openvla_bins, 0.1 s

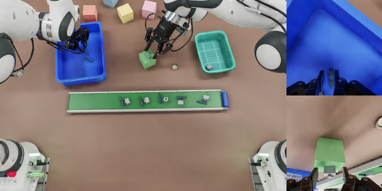R 35 -196 1088, -48 71 52, 68 67 -28, 49. L -302 -237 1158, 1 34 94, 71 -67 23, 22. Camera 1038, -2 -34 -94

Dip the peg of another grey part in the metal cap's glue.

128 128 128 128 128 129 146 128 128 128 128 128 128 67
